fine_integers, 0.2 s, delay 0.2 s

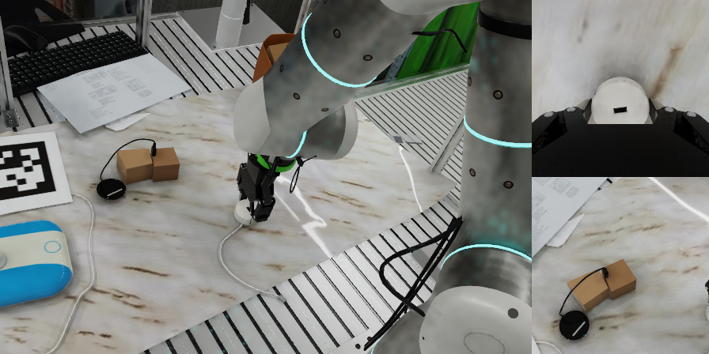R 463 -49 21, 1 0 -100, -98 18 -1, 59. Camera -33 464 831, 49 -52 -70, -54 -81 23
46287,-4902,2114,-20090,24114,-128,5933

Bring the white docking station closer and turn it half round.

46301,-4997,2244,-20060,24115,-118,8578
